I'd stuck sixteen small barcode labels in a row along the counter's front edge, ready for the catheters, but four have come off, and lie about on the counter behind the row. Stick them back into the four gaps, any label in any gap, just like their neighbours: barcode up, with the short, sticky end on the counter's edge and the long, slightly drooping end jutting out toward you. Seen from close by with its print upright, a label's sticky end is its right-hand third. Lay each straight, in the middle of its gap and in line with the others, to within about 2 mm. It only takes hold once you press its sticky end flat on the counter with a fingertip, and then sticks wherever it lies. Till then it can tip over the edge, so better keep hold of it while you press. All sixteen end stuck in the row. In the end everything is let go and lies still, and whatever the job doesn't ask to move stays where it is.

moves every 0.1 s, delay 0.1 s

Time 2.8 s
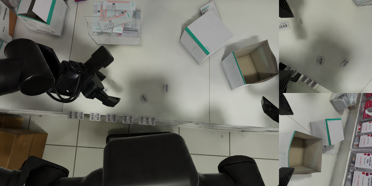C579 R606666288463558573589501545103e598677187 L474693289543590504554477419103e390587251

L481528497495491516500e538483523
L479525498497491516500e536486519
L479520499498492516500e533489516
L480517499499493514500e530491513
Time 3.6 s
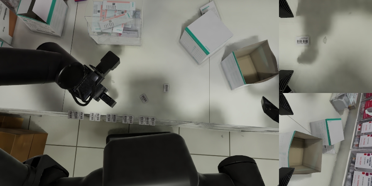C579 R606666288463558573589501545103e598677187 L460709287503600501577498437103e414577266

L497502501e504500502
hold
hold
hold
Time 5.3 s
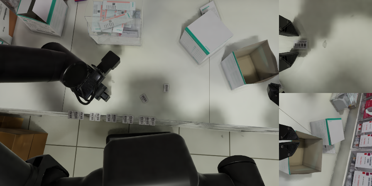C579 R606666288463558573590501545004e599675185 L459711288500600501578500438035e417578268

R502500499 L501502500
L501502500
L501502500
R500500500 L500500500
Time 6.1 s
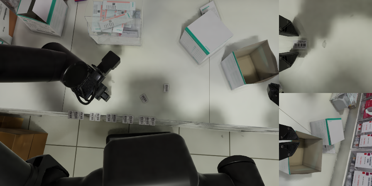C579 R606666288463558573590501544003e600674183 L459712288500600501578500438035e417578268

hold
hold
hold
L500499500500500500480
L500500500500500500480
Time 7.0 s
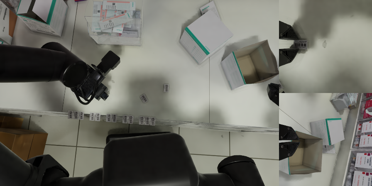C579 R606666288463558573590501544003e600674183 L459711288500600501578500438018e417577268

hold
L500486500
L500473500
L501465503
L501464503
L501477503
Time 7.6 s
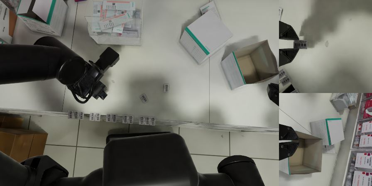C579 R606666288463558573590501544003e600674183 L459701287500600500578500438018e417572263

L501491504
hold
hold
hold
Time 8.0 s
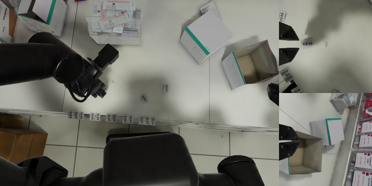C579 R606666288463558573590501544003e600674183 L459697288500600501578500438016e416569260

hold
hold
L500501500500499500491
L500502500500499500491
L499503500500499500494
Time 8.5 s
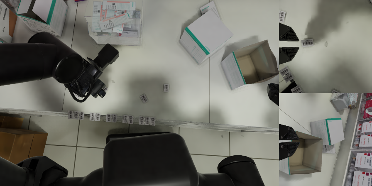C579 R606666288463558573590501544003e600674183 L459697288501600501578500438010e416569260

L499504500
L499504499500498500500
L499504500
L499504499
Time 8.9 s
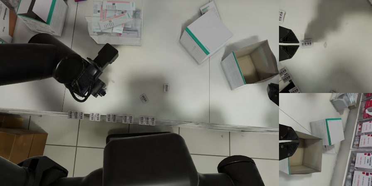C579 R606666288463558573590501544003e600674183 L459698289501600501579500439003e416570260

L499504499500498501500
L499504500
L499505499
L499505499499499500500
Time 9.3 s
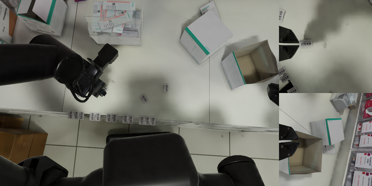C579 R606666288463558573590501544003e600674183 L459699289501600502581500441003e416570261

L499504499
L499504500500498500500
L499504500
L499504499
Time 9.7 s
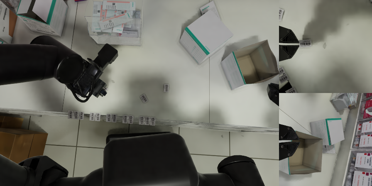C579 R606666288463558573590501544003e600674183 L459700289501600502581500442003e416571262

L499504499499498500500
L499504500
L499504501
L499504500500498501500
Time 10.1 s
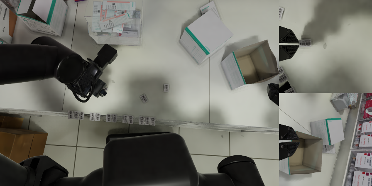C579 R606666288463558573590501544003e600674183 L459701289501600501583499444003e416571262

L499504500
L499504500
L499504500500499500500
L499504501
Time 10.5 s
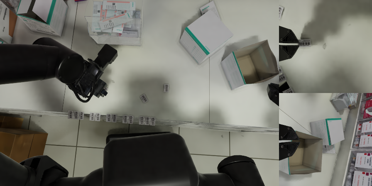C579 R606666288463558573590501544003e600674183 L460702289501600501583500445003e417572263

L499504500500498501500
L499504499
L499504499500498500500
L499504499
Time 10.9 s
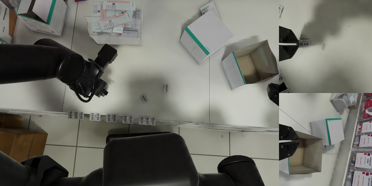C579 R606666288463558573590501544003e600674183 L460703289501600501585500447003e417572264

L499504499
L499503499
L498503499
L499503500
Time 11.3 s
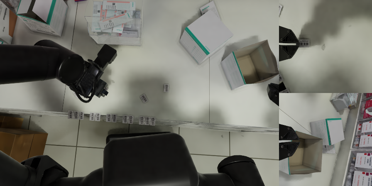C579 R606666288463558573590501544003e600674183 L460704289501600501585500448003e417573264

L499504499
L499504499
L499504499
L498504499
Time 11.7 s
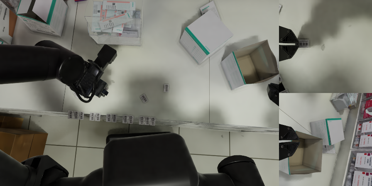C579 R606666288463558573590501544003e600674183 L460705289501600501585500448003e417574264

L498504499
L499504499
L499504499
L499505499
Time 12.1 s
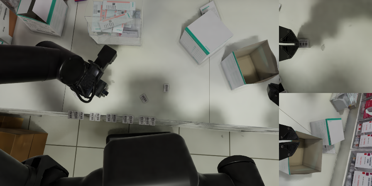C579 R606666288463558573590501544003e600674183 L460706289501600501585500448003e417574265

L498505499
L498504499
L499504499
L499504500
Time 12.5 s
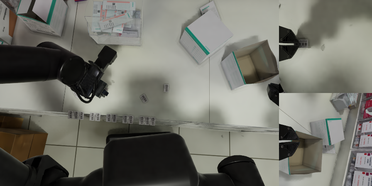C579 R606666288463558573590501544003e600674183 L460707289501600501585500448003e417575266

L499504499
L499504500
L498504500
L498504500
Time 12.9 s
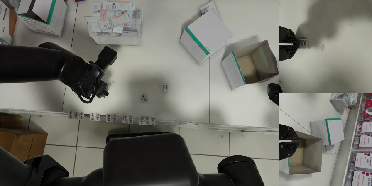C579 R606666288463558573590501544003e600674183 L460708289501600501585500448003e417575266

L499504500
L499504500
L498504500
L498504500
